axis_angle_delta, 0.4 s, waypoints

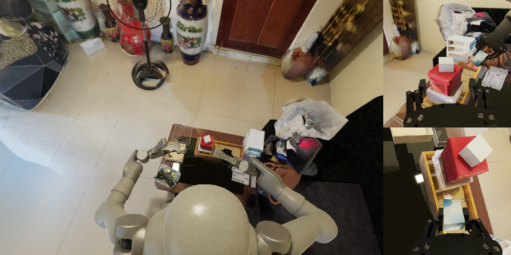R 433 -131 207, 51 42 -75, 85 -37 37, 30. L 470 88 248, 39 -92 -4, -92 -39 0, 68. Camera 69 42 1350, 42 1 -91, 6 -100 1

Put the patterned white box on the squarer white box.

right position: 2.8 2.9 3.6; rotation: 0.75 -0.25 -0.61 25.4; gripper: 2.5
left position: 0.0 0.0 0.0; rotation: 0.53 -0.57 0.62 0.1; gripper: 6.9
